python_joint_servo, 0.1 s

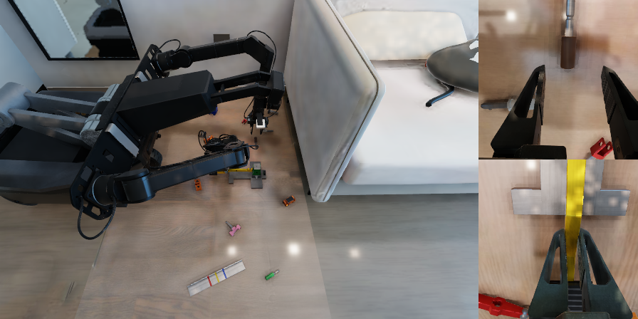R joints 53 128 -60 -63 -53 0, 199 -10 45, 24 0 -97, 7 -100 2, 10. L joints -12 95 -70 -7 -2 81, 340 231 66, -2 -23 -97, -100 -8 4, 43. Camera 287 -663 980, -2 61 -79, 100 5 1
right.servo_j([0.917, 2.238, -1.049, -1.098, -0.923, 0.008])
right.gripper.move(0.010)
left.servo_j([-0.214, 1.650, -1.213, -0.119, -0.038, 1.408])
left.gripper.move(0.043)

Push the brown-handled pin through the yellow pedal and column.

right.gripper.move(0.000)
left.servo_j([-0.043, 1.714, -1.238, -0.156, -0.428, 1.466])
